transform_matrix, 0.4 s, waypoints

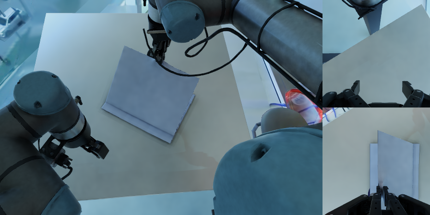R 527 -82 180, 0 0 -100, -83 55 0, 9. L 276 152 119, 0 0 -100, 55 83 0, 87. Camera 69 -4 753, 44 -10 -89, -11 -99 5
right matrix: -0.553 -0.833 0.002 0.527 -0.833 0.553 0.000 -0.082 -0.001 -0.001 -1.000 0.180; gripper: 0.009
left matrix: -0.834 0.551 0.003 0.276 0.551 0.834 0.001 0.152 -0.002 0.002 -1.000 0.119; gripper: 0.087

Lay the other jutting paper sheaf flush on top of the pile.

right matrix: -0.555 -0.832 0.003 0.555 -0.832 0.555 0.002 -0.101 -0.003 -0.001 -1.000 0.053; gripper: 0.000
left matrix: -0.833 0.553 0.003 0.276 0.553 0.833 0.001 0.152 -0.002 0.002 -1.000 0.119
